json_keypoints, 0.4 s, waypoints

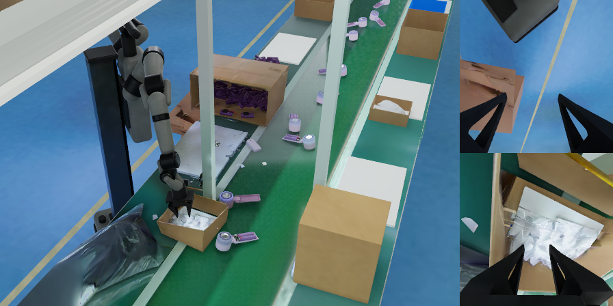R 28 -628 43, 5 -12 -99, 88 -47 10, 44. L 111 421 7, 0 1 -100, -82 57 0, 89. Base. Camera -429 -2119 1449, 33 74 -58, 92 -40 0
{"right": {"points": [21.1, -613.9, 161.7, -0.7, -613.2, 39.4, 55.9, -643.1, 46.0]}, "left": {"points": [110.7, 420.1, 127.1, 66.3, 452.3, 7.2, 155.5, 389.9, 6.9]}, "base": [0.0, 0.0, 0.000]}

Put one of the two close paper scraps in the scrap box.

{"right": {"points": [15.1, -596.7, 208.3, -8.9, -595.5, 86.3, 50.0, -623.8, 92.1]}, "left": {"points": [110.5, 420.1, 127.0, 66.2, 452.4, 7.2, 155.3, 389.9, 6.9]}, "base": [0.0, 0.0, 0.003]}
